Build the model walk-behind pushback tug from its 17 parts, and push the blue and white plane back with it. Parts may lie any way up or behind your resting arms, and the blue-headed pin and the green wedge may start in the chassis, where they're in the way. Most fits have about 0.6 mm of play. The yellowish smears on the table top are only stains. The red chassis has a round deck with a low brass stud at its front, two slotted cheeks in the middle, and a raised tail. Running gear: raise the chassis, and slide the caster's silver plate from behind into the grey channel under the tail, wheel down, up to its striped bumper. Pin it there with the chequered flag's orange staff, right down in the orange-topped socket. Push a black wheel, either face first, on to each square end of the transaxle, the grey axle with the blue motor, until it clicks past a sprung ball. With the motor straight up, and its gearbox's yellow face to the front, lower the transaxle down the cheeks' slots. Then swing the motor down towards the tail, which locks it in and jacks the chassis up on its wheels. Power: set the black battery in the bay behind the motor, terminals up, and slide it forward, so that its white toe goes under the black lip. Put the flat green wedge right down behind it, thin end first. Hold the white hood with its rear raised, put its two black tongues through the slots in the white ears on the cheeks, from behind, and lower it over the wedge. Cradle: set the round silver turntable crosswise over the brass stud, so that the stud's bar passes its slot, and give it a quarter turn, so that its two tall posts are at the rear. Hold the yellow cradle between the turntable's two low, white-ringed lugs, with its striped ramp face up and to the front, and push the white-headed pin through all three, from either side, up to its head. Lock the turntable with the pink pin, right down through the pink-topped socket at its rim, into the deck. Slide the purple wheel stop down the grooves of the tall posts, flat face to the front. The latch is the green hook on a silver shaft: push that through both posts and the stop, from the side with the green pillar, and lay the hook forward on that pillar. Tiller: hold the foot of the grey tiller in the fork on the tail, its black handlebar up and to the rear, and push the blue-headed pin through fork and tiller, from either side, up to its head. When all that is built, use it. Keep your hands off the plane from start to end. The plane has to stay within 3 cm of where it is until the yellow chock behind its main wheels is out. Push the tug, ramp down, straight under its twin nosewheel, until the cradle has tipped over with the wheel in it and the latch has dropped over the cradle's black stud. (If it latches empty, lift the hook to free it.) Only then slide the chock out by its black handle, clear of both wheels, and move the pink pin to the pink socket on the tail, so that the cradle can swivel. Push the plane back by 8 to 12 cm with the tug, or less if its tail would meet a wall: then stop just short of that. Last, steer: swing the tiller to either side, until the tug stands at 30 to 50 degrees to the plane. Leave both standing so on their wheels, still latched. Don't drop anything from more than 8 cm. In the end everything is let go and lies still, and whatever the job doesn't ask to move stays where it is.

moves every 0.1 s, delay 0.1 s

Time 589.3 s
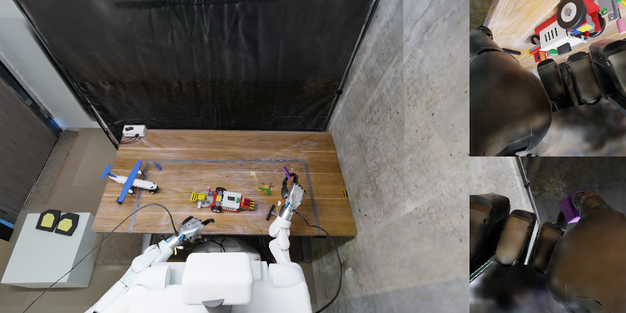C556 R573782407493525597425563479012e568789257 L473814344552584517528464589074e381755238

R478490505503494498491
R470489505503491498491
R464487506503489497491
R478491504502493498491
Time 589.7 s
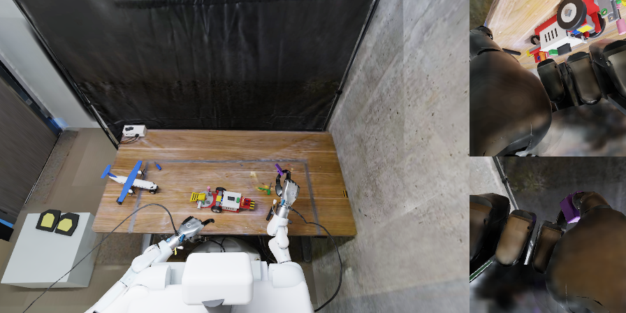C556 R563778409483521596429566473012e570789259 L473814344552584517528464589074e381755238

R477491503502493498491
R470490503502491498491
R462488503503488498491
R476490502502492498491
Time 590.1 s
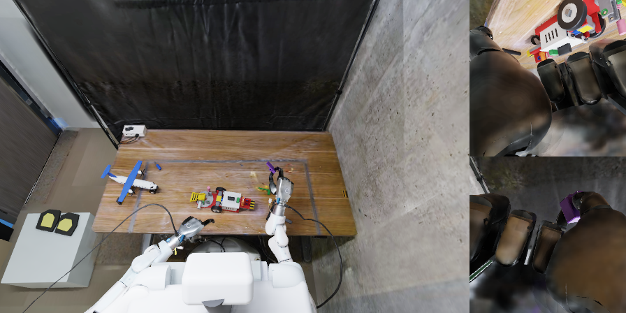C556 R552774410472519594435568467012e573789261 L473814344552584517528464589074e381755238

R477493501502493498491
R470493500502491498491
R461492499502489497491
R476495500501493498491
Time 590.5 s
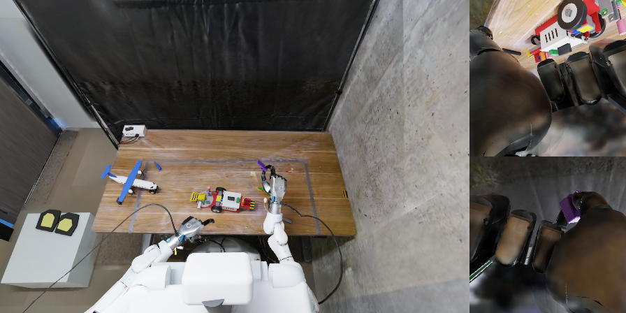C556 R541771410462517591441571461012e575788264 L473814344552584517528465589074e381755238

R476495498501492498491
R469495497501490497491
R462495496501488496491
R475496498501493498491
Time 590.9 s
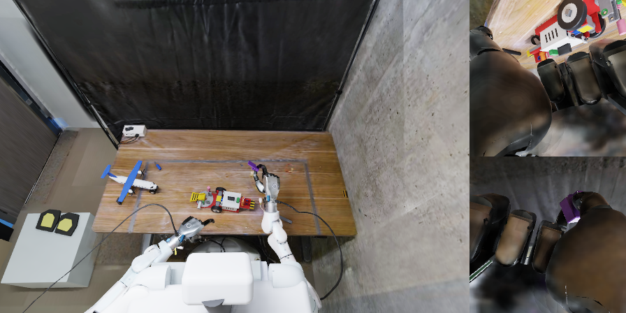C556 R530770409451518585449573455012e578788266 L473814344552584517528465589074e381755238

R476497496501493497491
R469499494501490496491
R462498492501488495491
R477499496501493497491
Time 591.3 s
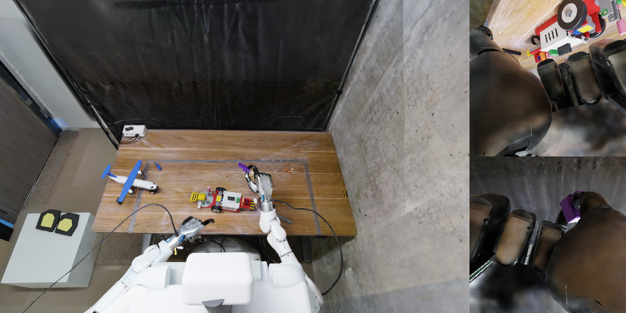C556 R518769407442519579458576450012e580787269 L473814344552584517528465589074e381755238

R477500494500493497491
R470502491500490496491
R462501488500488495491
R477500494501493496491
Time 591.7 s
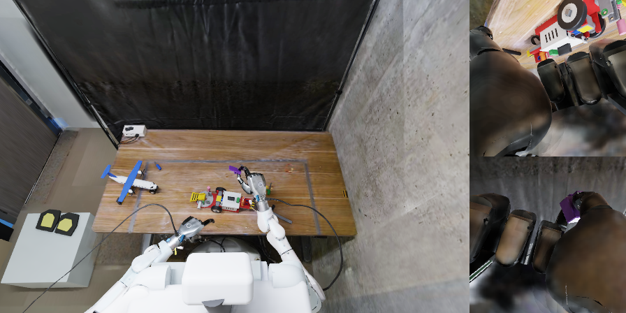C556 R507769404433523571468578446012e582786272 L473814344552584517528465589074e381755238

R478502492501492496491
R471505489500490494491
R466507487499489493491
R467507485500489493491
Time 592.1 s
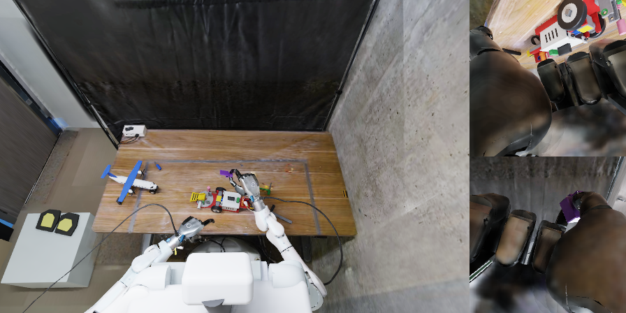C556 R497771400427528562481580442011e584785276 L473814344552584517528465589074e381755238

R467507484500488492491
R470508485500489492491
R472510485500489491491
R471513484500489490491
